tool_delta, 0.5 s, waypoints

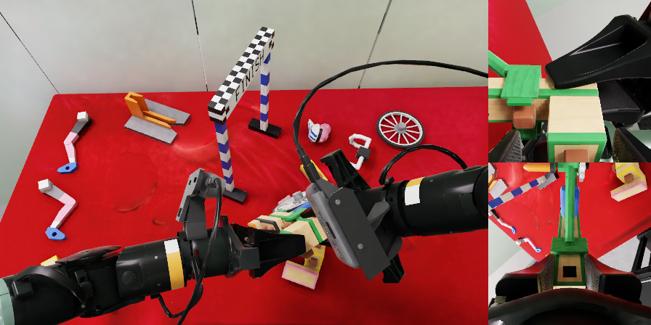R 82 429 165, -59 79 18, 44 50 -74, 31. L 36 426 142, 95 24 19, 30 -87 -40, 55. Camera 693, -3 85 52, 100 4 0

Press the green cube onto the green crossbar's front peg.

R500500500500500500469 L502503503499501501501
